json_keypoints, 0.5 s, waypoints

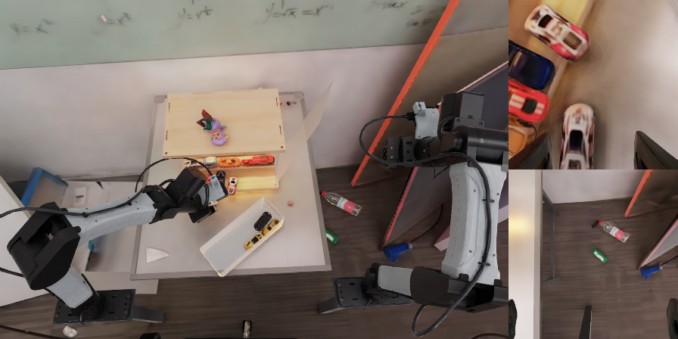R 275 -433 321, 48 0 -88, -1 -100 0, 98. L 275 69 65, 32 -41 -85, -89 -43 -14, 54. Camera -93 -42 956, 47 -3 -88, -5 -100 1
{"right": {"points": [217.7, -432.2, 426.4, 275.5, -373.6, 321.0, 274.2, -491.8, 320.8]}, "left": {"points": [236.5, 118.6, 167.1, 242.1, 53.6, 59.8, 308.8, 85.3, 69.9]}}

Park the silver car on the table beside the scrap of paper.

{"left": {"points": [239.3, 124.6, 161.2, 249.3, 60.7, 53.5, 314.9, 94.0, 65.6]}}
